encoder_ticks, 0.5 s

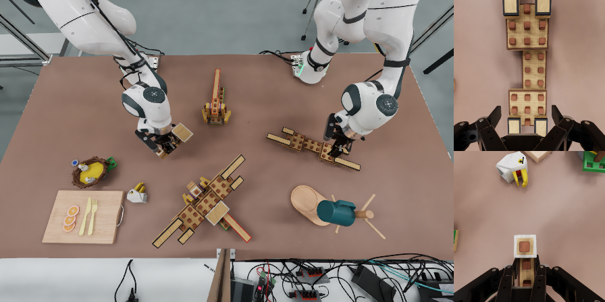R joints 5 20 24 -127 -40 145 103, 509 -284 90, 20 -17 -96, -67 -75 -1, 32. L joints -45 14 42 -138 -16 148 121, 500 521 92, 1 1 -100, -93 37 -1, 89. Camera 827 28 939, -34 -2 -94, 0 100 -2
2102,2272,2321,601,1593,3698,3214,32,1531,2206,2527,481,1871,3736,3421,89

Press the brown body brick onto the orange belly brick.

2106,2124,2449,557,1748,3628,3061,0,1531,2206,2527,481,1871,3736,3421,90
